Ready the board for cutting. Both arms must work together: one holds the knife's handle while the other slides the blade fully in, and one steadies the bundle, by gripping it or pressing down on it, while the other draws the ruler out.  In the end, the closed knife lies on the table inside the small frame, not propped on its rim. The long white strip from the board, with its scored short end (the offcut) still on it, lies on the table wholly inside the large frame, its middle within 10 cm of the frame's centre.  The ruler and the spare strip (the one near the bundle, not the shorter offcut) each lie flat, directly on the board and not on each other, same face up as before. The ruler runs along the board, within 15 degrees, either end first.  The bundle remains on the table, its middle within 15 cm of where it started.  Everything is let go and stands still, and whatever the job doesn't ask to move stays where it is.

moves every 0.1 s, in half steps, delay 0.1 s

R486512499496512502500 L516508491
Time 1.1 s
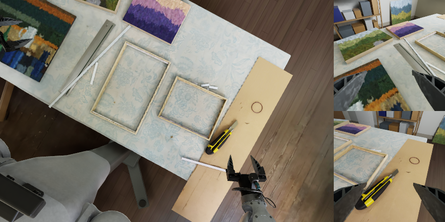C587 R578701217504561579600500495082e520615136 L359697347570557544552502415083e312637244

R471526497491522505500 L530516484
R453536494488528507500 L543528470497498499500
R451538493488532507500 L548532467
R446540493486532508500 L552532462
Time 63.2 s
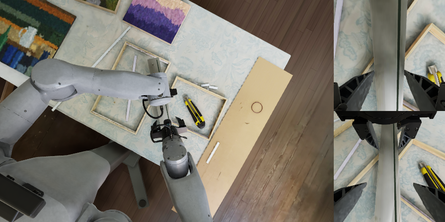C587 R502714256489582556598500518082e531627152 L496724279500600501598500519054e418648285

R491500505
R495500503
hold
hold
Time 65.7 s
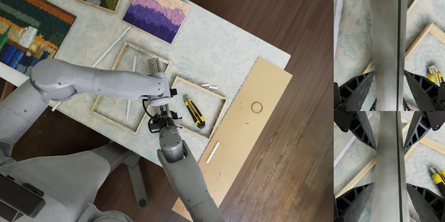C587 R499726264489582556598500519055e534632167 L496724279500600501598500519054e418648285

hold
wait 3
L500500500500498500522
L500500500500498500522
L500500500500500500519
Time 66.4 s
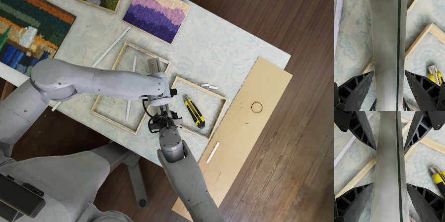C587 R499726264490582556598500518055e534632167 L496724279500600501598500519064e418648285

hold
hold
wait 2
L499478503
L498452505500502500500
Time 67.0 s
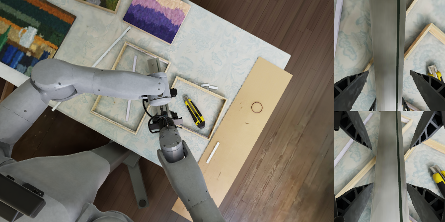C587 R499726264490582556598500518055e534632166 L496723279500600501598500519075e417647285

R510498493500502500490 L489440522502514499500
R518498483500504500490 L477444537504522500500
R541500466500510500490 L463456541507524501500
R555502454500514500490 L455466538506526499500
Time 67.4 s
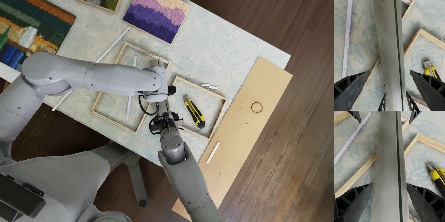C587 R501726262490582556599500517055e534632164 L493712283500600503600499507075e414642289

R547502461500514500490 L462480527504518500500
R544502460500514500490 L463488525503514501500
R549502455500514500490 L461488524503518501500
R558504448497514499490 L454488529504516503500
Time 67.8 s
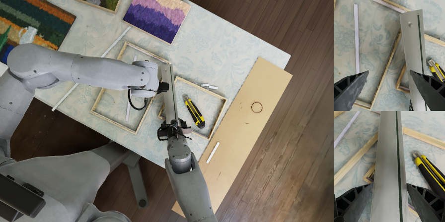C587 R510725254495581558600500508055e531629155 L486708287502600505600499491075e407639293

R560502447497516499490 L455488527505516502500e457472521
R563502448499518498490 L454490525504516500500e454468520
R560504447500516500490 L453488530504516500500
R560504447498516501490 L470494521503508501500
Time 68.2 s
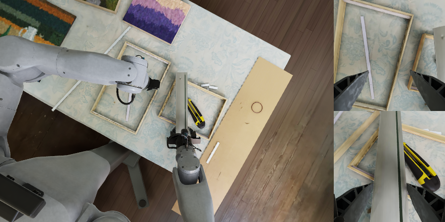C587 R522726244501582558600501497055e527625145 L477705293503600508597499477075e399635297

R563504445497516499490 L489500508
R560502447497516499490 L496502502
R560502447499516498490 L496502502e501482502
R560502447500516500490 L496502502e501480502
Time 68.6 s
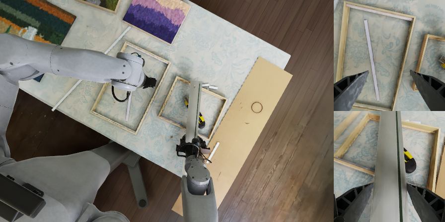C587 R534726234507582557599500487055e523622138 L476705293503600508597499476075e396633298

R560504447498516501490 L496500505
R560502447497518499490
R560502447499516498490
R558502448500516500490
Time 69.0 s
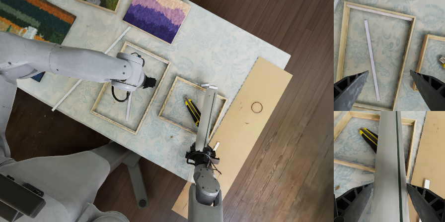C587 R545726225513582556597500477055e519620134 L475705294503600509597500476075e396631298

R559504445498516501490
R559502445497516499490
R560500447499516498490
R558502448500516500490
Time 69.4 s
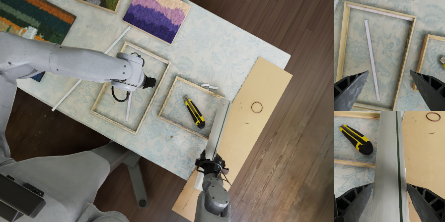C587 R554726216518582554595501468055e517619132 L475705294502600509597500476075e396631298

R559502445498518501490
R558502448497516499490
R554510453499516498490
R546518459500516500490 Le503490501
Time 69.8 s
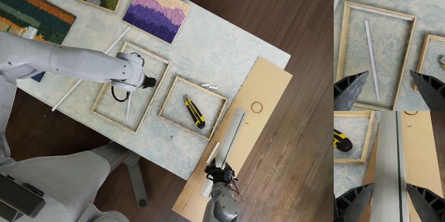C587 R567727206524583551590500456055e516619130 L475705294502600509597500476075e396631298

R538520466498514501490 Le503490501
R521510484500508500490
R508516493
R505524497500504500490
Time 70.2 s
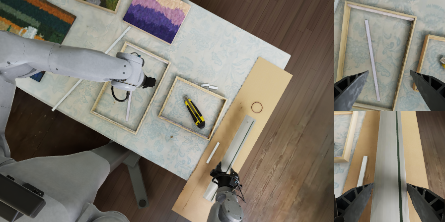C587 R571730202527583549587501451055e517620131 L475705294502600509597500476075e396630298

R504528495
R504522498
R503518496499502498490
R503512496
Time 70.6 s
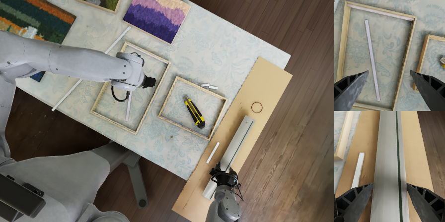C587 R572734201528583549586500449055e519621134 L475705294502600509597500476075e396630298

R501510497
R503510496
R503512496
R502514495
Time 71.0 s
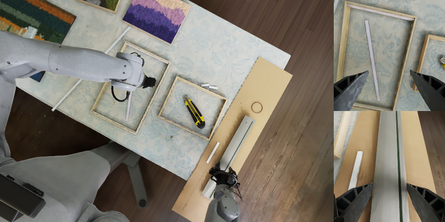C587 R572736201529583549586500449055e520622135 L475705294502600509597500476075e396630298

R501512497
R502506495
R503502496
R503502496
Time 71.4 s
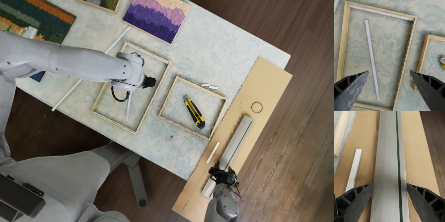C587 R571738201529583548586500449055e521622136 L475705294502600509597500476075e396630298

R503502496
R501500497
R502500495
R502500495
R503500496
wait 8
R499500498500500500517
R500500500500500500517
R500500500500500500514
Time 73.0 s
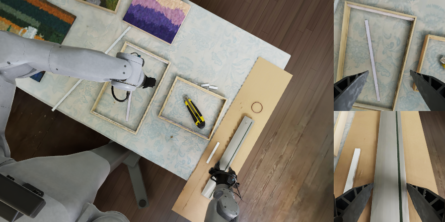C587 R572738201529583548586500449062e521622136 L475705294502600509597500476075e396630298

hold
hold
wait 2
R497478499
R495454496
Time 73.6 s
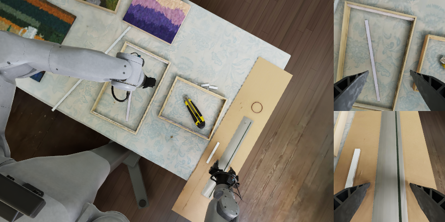C587 R572737201529583548586500449070e520621135 L475705294502600509597500476075e396630298

R494434489
R492430481
R490432473
R486436471
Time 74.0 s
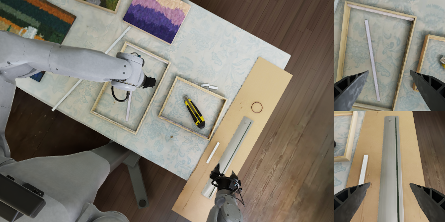C587 R570725199528583548586500449070e512617128 L475705294502600509597500476075e396630298

R485438467
R484438466
R492462477
R499486489
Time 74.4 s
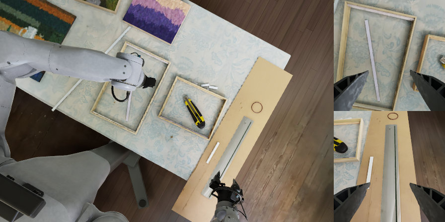C587 R567714193529583548586500449070e503612121 L475705294502600509597500476075e396630298

hold
hold
hold
hold
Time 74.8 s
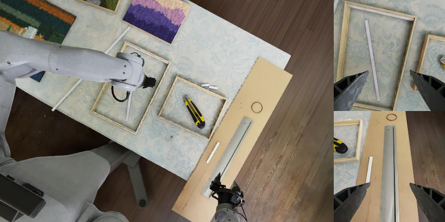C587 R567713192529583548586500449070e502612120 L475705294502600509597500476075e396630298

hold
hold
hold
hold
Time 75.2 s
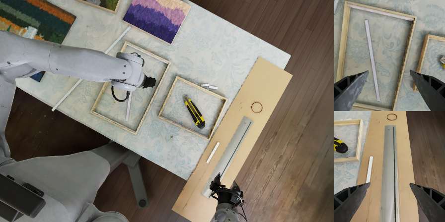C587 R567713192529583548586500449070e502612120 L475705294502600509597500476075e396630298

hold
hold
hold
hold
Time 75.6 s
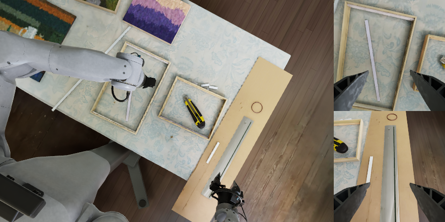C587 R567713192529583548586500449070e502612120 L475705294502600509597500476075e396630298

done
